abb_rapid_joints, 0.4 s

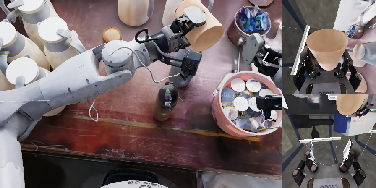R joints 110 -57 -82 -131 -117 -15 -4, 441 -217 472, 93 23 -27, -23 97 2, 103. L joints 25 -64 -22 -92 103 -6 -4, 550 -103 342, 54 -84 3, -11 -11 -99, 93. Camera 142 26 874, 34 1 -94, 12 -99 3
T_ROB_R: MoveAbsJ [109.9,-57.0,-82.1,-131.1,-116.6,-14.7,-4.4], vmax, fine, tool0;
T_ROB_R: g_MoveTo 102.7;
T_ROB_L: MoveAbsJ [24.5,-64.0,-22.0,-91.7,102.8,-5.9,-3.5], vmax, fine, tool0;
T_ROB_L: g_MoveTo 92.6;

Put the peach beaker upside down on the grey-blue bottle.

T_ROB_R: g_MoveTo 103.6;
T_ROB_L: MoveAbsJ [23.0,-65.3,-20.5,-87.0,106.0,-4.4,2.1], vmax, fine, tool0;
T_ROB_L: g_MoveTo 52.3;
